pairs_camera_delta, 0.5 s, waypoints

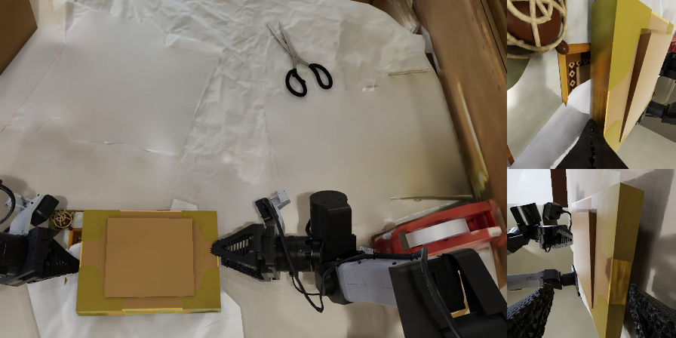R -48 140 825, -99 3 15, 14 41 90, 70. L -288 154 803, 66 29 70, 75 -34 -56, 0. Camera 857, 16 -44 -89

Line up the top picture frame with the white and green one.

R: position x=-7 y=-10 z=-15 rotation rx=+1.7 ry=-5.2 rz=+1.9 grip=+1 | L: position x=+1 y=-1 z=+0 rotation rx=-0.2 ry=+0.0 rz=+0.1
